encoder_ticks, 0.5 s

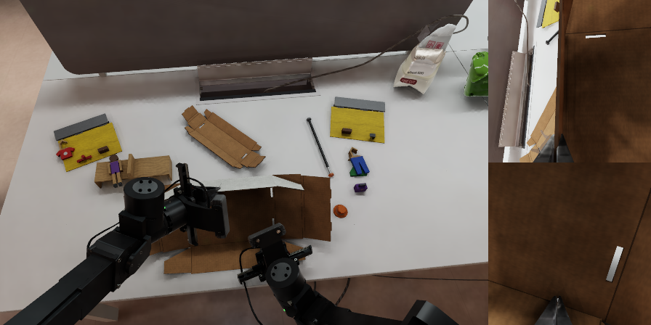R joints 41 113 40 41 21 12, 373 -56 13, 81 25 -53, 30 -96 0, 0. L joints -21 104 66 9 22 76, 449 46 148, 58 -67 -46, -63 -2 -77, 2. Camera 164 0 748, 51 -3 -86, -6 -100 0
2510,3333,2503,2509,2283,2185,0,1807,3231,2797,2152,2300,2907,2

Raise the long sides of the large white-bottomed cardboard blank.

2495,3374,2526,2579,2279,2168,0,1728,3147,2482,2632,2195,3032,0
